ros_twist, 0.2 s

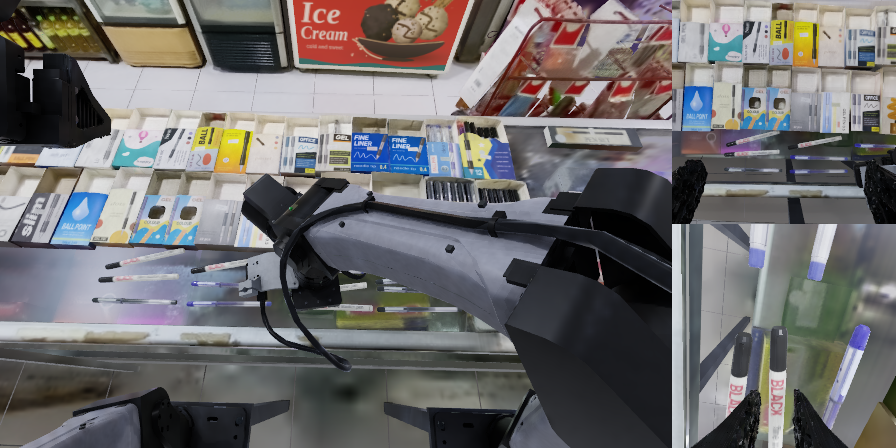R 208 48 26, 0 10 -100, 99 17 1, 22. L 270 273 330, 49 0 -87, 0 -100 0, 94. Camera 57 7 558, 45 1 -89, 2 -100 0

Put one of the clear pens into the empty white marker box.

right_twist: {linear: {x: -0.001, y: 0.004, z: 0.001}, angular: {x: -0.02, y: 0.00, z: 0.00}}
right_gripper: {position: 0.022}
left_twist: {linear: {x: 0.000, y: 0.000, z: 0.000}, angular: {x: 0.00, y: 0.00, z: 0.00}}
left_gripper: {position: 0.094}
